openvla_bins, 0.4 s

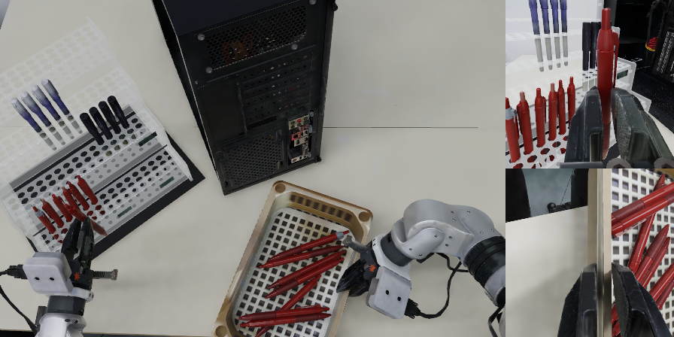R 143 185 785, -52 63 58, -84 -48 -24, 9. L -251 82 757, 5 -90 43, 99 -1 -13, 8. Camera 868, -7 -45 -89

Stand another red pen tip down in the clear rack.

128 128 128 128 128 128 0 65 135 140 123 98 87 0
